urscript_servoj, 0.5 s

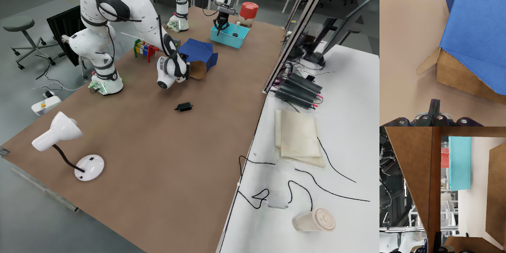R joints -7 31 26 -139 102 105 -81, 369 -120 150, -1 100 0, 0 0 -100, 4. L joints -16 8 -16 -120 -28 138 58, 495 151 231, -1 -43 -90, -93 -32 16, 0. Camera 844 -1147 858, -21 55 -81, 90 44 6
servoj([-0.1256, 0.5341, 0.4588, -2.4337, 1.7861, 1.8352, -1.4158]) # right
rq_move(245) # right
servoj([-0.2834, 0.1473, -0.2802, -2.0967, -0.4862, 2.4065, 1.0099]) # left
rq_move(255) # left

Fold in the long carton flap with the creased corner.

servoj([-0.1214, 0.5331, 0.4536, -2.4357, 1.7846, 1.8320, -1.4166]) # right
rq_move(255) # right
servoj([-0.2423, -0.0227, -0.3246, -2.3536, -0.8536, 2.4869, 1.6676]) # left
